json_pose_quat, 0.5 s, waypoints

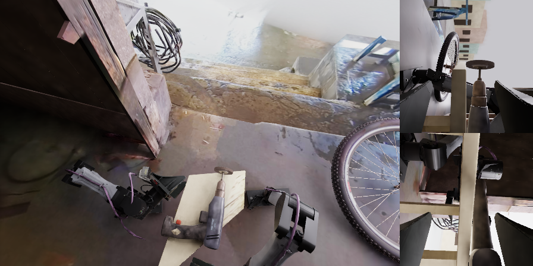R -220 51 228, 41 91 -1, -5 3 100, 79. L 50 86 238, 70 -71 0, 1 1 100, 79. Camera -126 15 929, 48 -1 -88, -6 -100 -2
{"right": {"position": [-0.220, 0.051, 0.228], "rotation": [0.166, 0.129, 0.697, 0.685], "gripper": 0.079}, "left": {"position": [0.050, 0.086, 0.238], "rotation": [0.656, 0.653, 0.271, 0.264], "gripper": 0.079}}

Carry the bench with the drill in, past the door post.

{"right": {"position": [-0.240, 0.038, 0.230], "rotation": [0.145, 0.128, 0.697, 0.691], "gripper": 0.080}, "left": {"position": [0.085, 0.105, 0.236], "rotation": [0.624, 0.624, 0.331, 0.333], "gripper": 0.080}}
